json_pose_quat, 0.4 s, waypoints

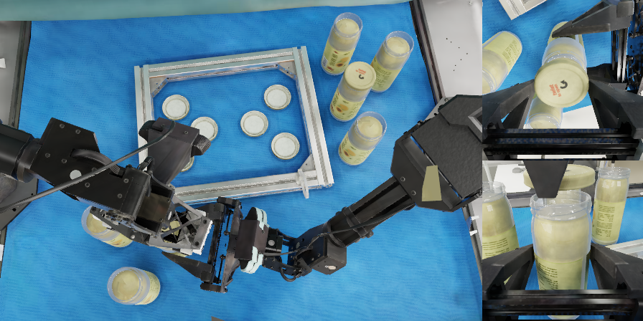R -142 100 85, 23 97 0, 97 -23 0, 54. L -143 106 164, 0 3 -100, -37 -93 -3, 54. Camera -255 -12 784, 32 -1 -95, -6 -100 -1
{"right": {"position": [-0.142, 0.100, 0.085], "rotation": [0.438, -0.555, -0.440, -0.554], "gripper": 0.054}, "left": {"position": [-0.143, 0.106, 0.164], "rotation": [0.014, -0.982, 0.190, 0.003], "gripper": 0.054}}

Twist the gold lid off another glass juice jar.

{"right": {"rotation": [0.438, -0.554, -0.440, -0.554], "gripper": 0.041}, "left": {"position": [-0.143, 0.104, 0.172], "rotation": [0.003, -0.983, 0.186, 0.004], "gripper": 0.041}}
